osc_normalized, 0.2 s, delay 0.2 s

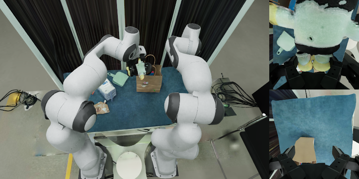R 527 -360 361, 0 0 -100, -100 1 0, 85. L 477 -19 379, 0 2 -100, -98 -22 -1, 67. Camera -191 -11 1220, 52 -3 -85, -3 -100 2

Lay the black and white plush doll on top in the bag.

[0.000, 0.000, 0.000, 0.000, 0.000, 0.000, -0.99, 0.086, -0.005, 0.002, 0.009, 0.001, -0.047, -0.06]
